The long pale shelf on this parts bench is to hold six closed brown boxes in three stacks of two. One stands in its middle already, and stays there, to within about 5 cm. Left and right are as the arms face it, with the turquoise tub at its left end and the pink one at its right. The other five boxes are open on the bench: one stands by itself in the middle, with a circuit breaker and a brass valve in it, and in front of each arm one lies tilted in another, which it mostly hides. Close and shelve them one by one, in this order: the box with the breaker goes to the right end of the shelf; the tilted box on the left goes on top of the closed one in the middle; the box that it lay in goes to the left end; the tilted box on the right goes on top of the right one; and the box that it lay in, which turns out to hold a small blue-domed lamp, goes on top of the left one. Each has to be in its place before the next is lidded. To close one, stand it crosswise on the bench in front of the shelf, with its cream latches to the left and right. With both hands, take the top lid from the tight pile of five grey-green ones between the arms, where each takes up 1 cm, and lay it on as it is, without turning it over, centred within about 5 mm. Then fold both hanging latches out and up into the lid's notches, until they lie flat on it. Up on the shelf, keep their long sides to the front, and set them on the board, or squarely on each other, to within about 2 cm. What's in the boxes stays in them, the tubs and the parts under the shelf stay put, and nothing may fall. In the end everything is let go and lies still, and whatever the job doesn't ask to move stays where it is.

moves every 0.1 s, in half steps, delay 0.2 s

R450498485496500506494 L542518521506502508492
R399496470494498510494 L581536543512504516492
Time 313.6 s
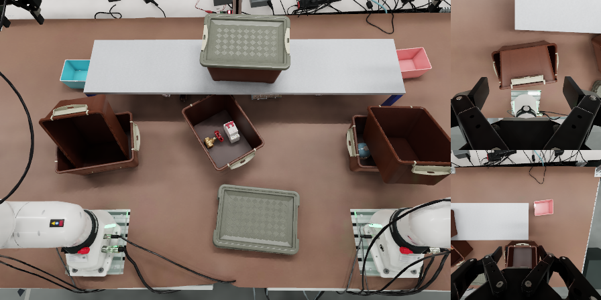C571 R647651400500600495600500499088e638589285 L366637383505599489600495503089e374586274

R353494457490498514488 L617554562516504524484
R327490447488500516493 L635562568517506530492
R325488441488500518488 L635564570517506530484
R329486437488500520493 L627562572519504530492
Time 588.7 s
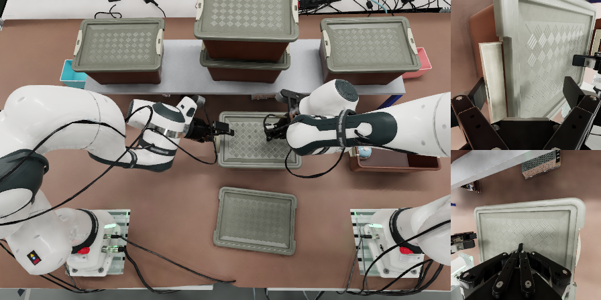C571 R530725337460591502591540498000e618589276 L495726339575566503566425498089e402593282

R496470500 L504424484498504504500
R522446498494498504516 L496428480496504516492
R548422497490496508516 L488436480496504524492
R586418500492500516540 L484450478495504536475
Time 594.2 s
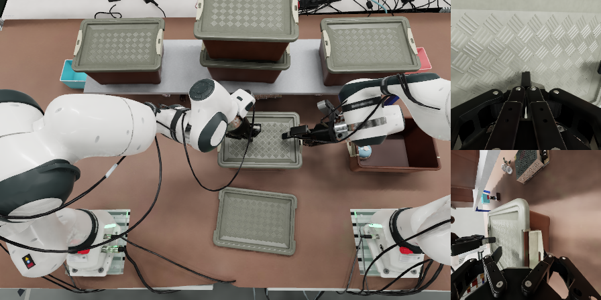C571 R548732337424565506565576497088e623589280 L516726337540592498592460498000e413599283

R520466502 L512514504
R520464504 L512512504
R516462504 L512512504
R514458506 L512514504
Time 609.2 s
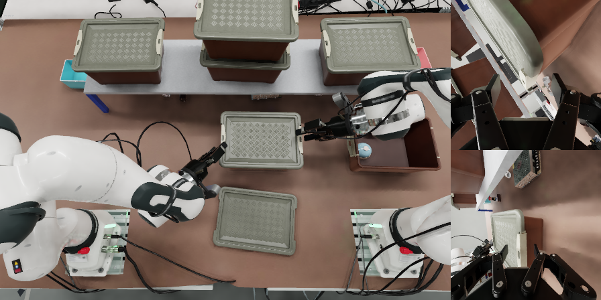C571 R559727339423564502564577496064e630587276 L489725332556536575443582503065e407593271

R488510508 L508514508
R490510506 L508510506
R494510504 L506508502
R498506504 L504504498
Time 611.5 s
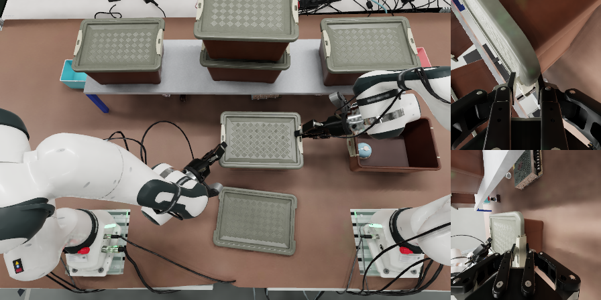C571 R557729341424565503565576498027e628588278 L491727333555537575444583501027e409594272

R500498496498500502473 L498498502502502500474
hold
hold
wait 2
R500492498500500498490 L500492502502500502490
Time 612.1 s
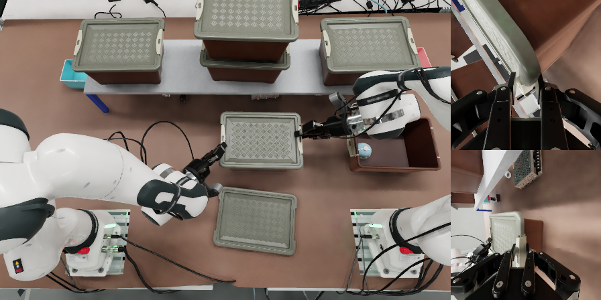C571 R557729341424565503565576498027e628588278 L491727333555537575443582502026e409594272

R500486500 L502484502
R498474500500500494490 L504474502500500506490
R498464500500498492490 L504464500500500506490
R496460500502498494490 L504458500498500506490
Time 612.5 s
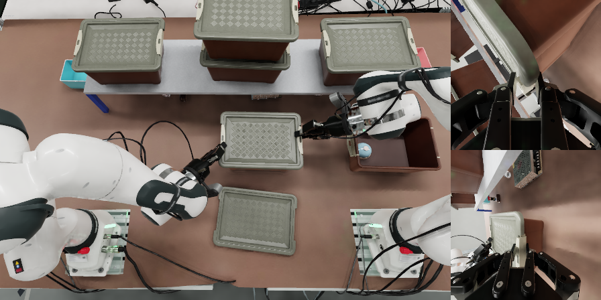C571 R557728340424565503564576497027e629587277 L490727333556536575443582503026e409594272

R494458500504498494490 L502456500
R494470498 L502468498
R494484498 L502482496
R494496498 L502492496
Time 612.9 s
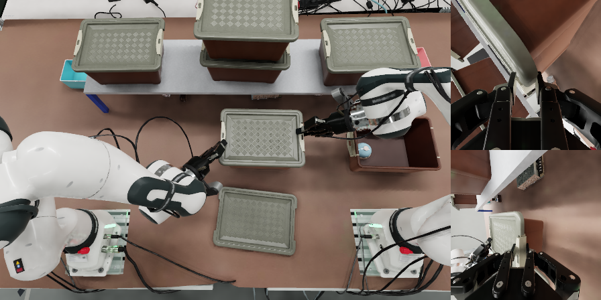C571 R557722341425566502565576496027e632586272 L491721333556536574441581504026e404592271

R496502500 L502500496
R496506500 L502504498
R496506500 L504504498
R496506502 L504502498
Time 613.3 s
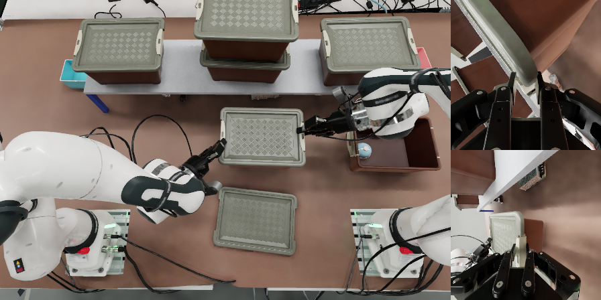C571 R557720340425566503565575496027e633586269 L491720333556537574441581505026e402590270

R498504502 L504500500
R498502504 L506500502
R498500504 L506498504
R498500504 L504498504
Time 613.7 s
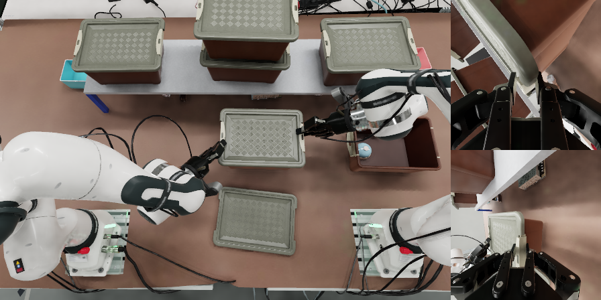C571 R557721340426567503567574497027e633586269 L490720332555538574440580503026e401590270

R496500502 L504498504
R496500502 L504498504
L504500504
L504500502
L504500502
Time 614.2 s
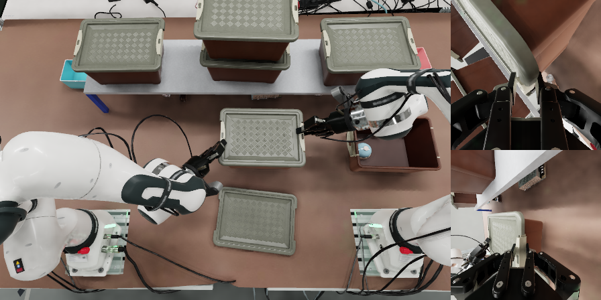C571 R557721340426567503567574498027e633586269 L490720333555539574440580503026e401590270

L504500502
R516472498 L524470500
R536442499 L544442499500498498490
R554414501 L562412499
R564390497500500506490 L570390499
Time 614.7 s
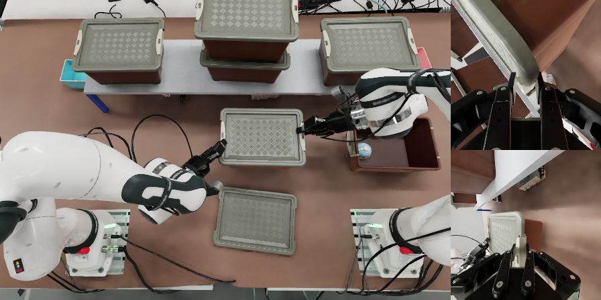C571 R558720341427568502568573498027e634586268 L491719333554539574440580502026e401590269

R568380487500502510490 L574382495
R568380481498502510490 L574382491504502498490
R568384477498502510490 L574386489
R566388477498502508490 L572392489
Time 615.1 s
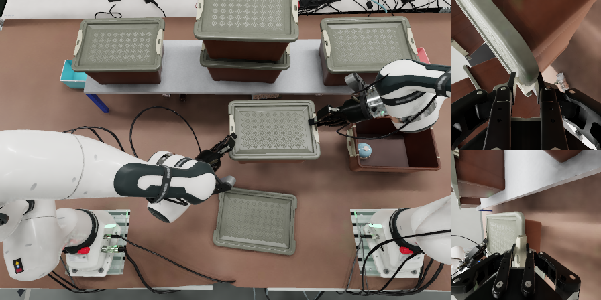C571 R566708344428570501570572500027e642586257 L500706334552540576440580499026e396589268

R566390479498500508490 L572398489
R566392479498500506490 L572402489
R566394481498500506490 L572404491504502500490
R564392485498500506490 L570404491
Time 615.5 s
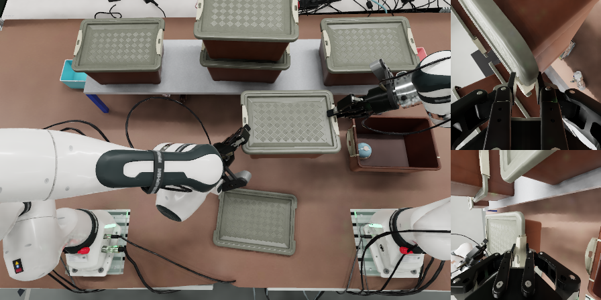C571 R576692343428569501569572500027e649589241 L510690333552539576441581499026e391587266

R566396489498498506490 L572408493
R566398491498498506490 L572410495504500502490
R572406493498498506490e491516462 L578420497
R576414495e489510472 L582430501
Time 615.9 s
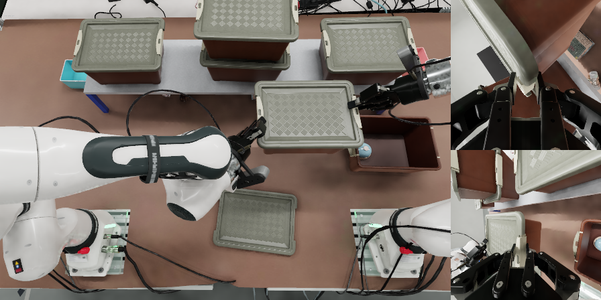C571 R586677343427568501568573501027e651593229 L521675332552539576441581499026e390587265

R584424498 L590442504
R590430500 L596456506
R596438504 L600468510
R598442506 L604476510
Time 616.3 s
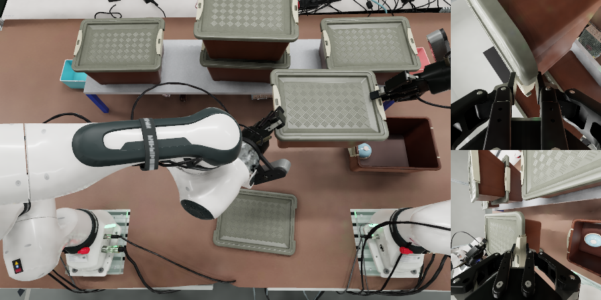C571 R596665343426567500567574502027e650594225 L531660332552538576442582499026e392587265

R576458505 L582492509
R576464507 L582496509
R580466509 L586498512
R566472509 L572504509
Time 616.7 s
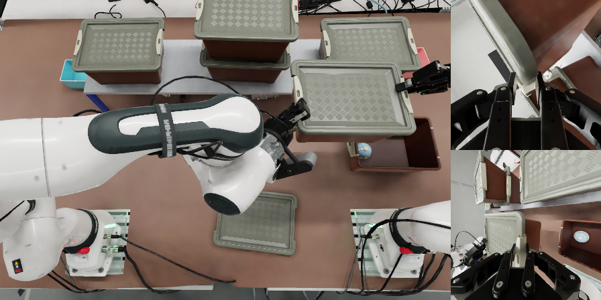C571 R609657344426567501567574501027e650595225 L543653333553538576442582500026e399589267

R576470511 L582500511
R582470513 L588500512502496504490
R570474513 L576504509502496504490
R574474519 L580502515504496504490
